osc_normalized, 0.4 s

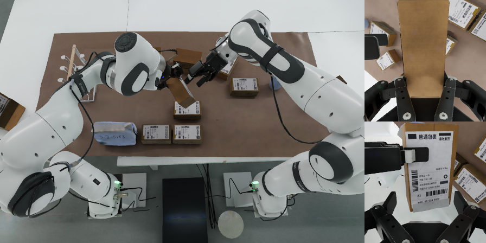R 338 -22 335, -37 68 -64, 30 -56 -77, 88. L 365 50 309, 18 -34 -92, -43 81 -39, 55. Camera -140 10 1135, 37 1 -93, -1 -100 -1

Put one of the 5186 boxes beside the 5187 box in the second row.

[-0.012, -0.007, 0.001, -0.001, -0.004, -0.007, -1.00, 0.001, -0.001, -0.004, 0.000, 0.000, 0.000, 0.66]
